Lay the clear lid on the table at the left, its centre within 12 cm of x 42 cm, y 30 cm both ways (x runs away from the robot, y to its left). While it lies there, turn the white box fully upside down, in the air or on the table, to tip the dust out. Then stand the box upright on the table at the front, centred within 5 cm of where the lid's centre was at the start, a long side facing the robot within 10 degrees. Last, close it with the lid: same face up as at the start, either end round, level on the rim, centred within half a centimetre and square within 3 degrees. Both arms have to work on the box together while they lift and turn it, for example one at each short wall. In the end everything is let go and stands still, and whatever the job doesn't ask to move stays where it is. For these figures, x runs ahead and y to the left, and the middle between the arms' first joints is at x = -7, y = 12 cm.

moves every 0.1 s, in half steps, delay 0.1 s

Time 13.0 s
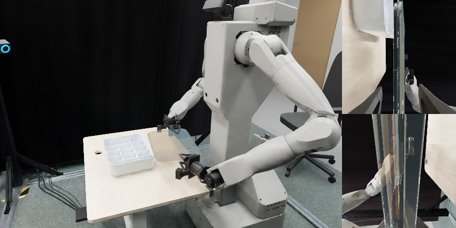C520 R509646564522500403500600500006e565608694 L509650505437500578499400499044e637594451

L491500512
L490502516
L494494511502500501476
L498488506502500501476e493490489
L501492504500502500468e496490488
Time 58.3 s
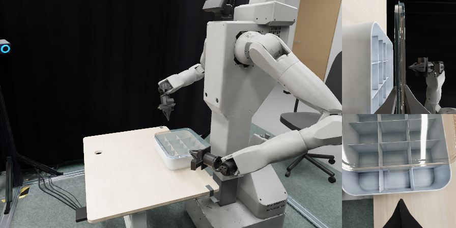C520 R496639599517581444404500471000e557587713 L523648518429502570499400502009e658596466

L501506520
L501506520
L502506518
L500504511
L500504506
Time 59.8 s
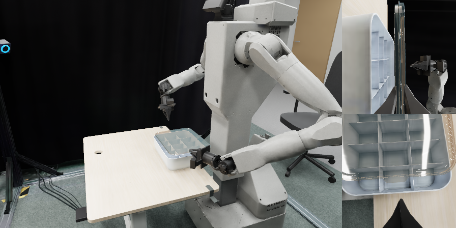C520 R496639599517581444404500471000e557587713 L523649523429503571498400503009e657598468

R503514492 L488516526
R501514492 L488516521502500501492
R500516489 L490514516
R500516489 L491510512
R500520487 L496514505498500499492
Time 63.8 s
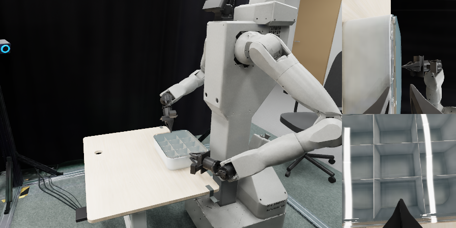C520 R500655591517581443405499470000e559596706 L524655519430503571499400503027e656599468

R498490506 L521480442500500500529e517468476
R496470511 L516488463501500498516e515480488
R497452514 L509494488
R495446519 L505496504
R499454521 L499492502
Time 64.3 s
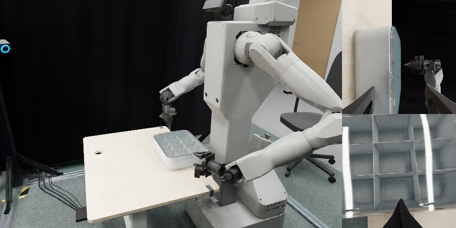C520 R498650594516581444404499471000e558594708 L527653510430505571498400505059e658593464

R501466520 L498492499
R505472515 L498494499
R506482507 L500496500
R504484506501500498540
R502482507501500498540
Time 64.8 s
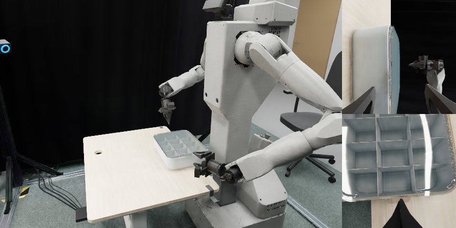C520 R497644598516582445404499471005e558589711 L527652510430504571498400504059e658593464

R504480506499500497540
R502480505498500499520
R504482506498498499507
R504482506
R505486504
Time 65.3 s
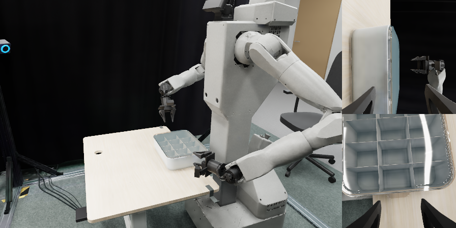C520 R496640600515582444404499472049e558587713 L527652510430504571498400503059e658593464

R506490500
R507492498
R505492498
R503492497
R504492495
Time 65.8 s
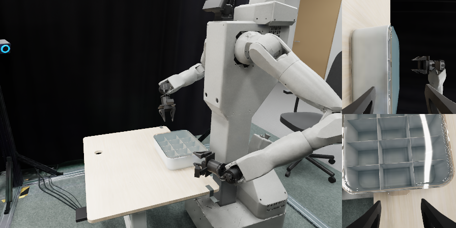C520 R496640601516582445404499472049e558586713 L527652510430504571498400503059e658593464

R503494497
hold
hold
hold
hold
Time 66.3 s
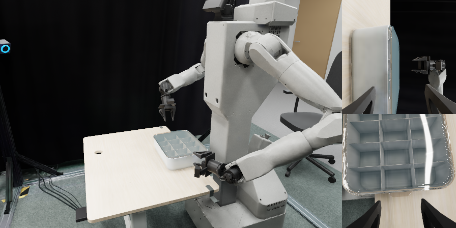C520 R497639600516581444404500472049e558586714 L527652510430504571498400503059e658593464

hold
hold
hold
hold
hold
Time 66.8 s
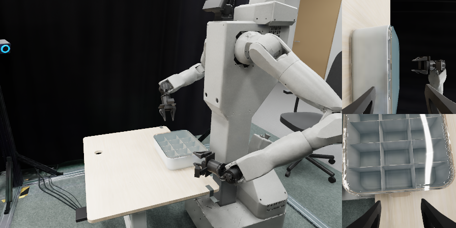C520 R497639600516581444404500471049e558586714 L527652510430504571498400503059e658593464

hold
hold
hold
hold
hold
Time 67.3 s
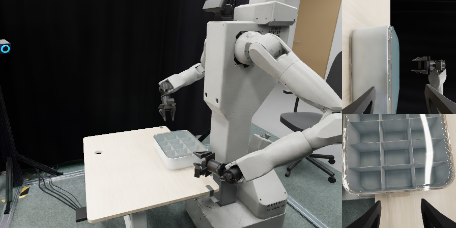C520 R497639600516581444404500471049e558586714 L527652510430504571498400503059e658593464

done
